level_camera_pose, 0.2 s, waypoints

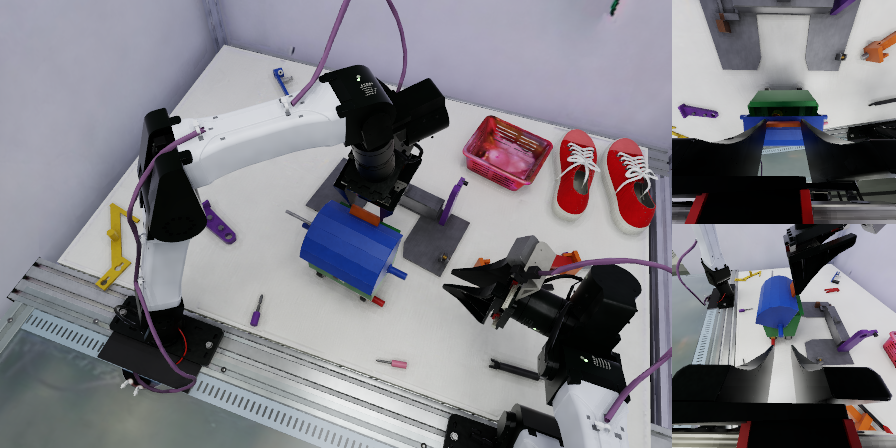R 187 628 292, -82 9 56, 56 -2 83, 26. L 60 620 424, 16 95 25, 86 0 -51, 54. Camera 800, 1 85 53, 100 -1 0
R547657323418509556556498583026 L515655356516595525586500449054

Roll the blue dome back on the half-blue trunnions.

L511658352504600507584500446012
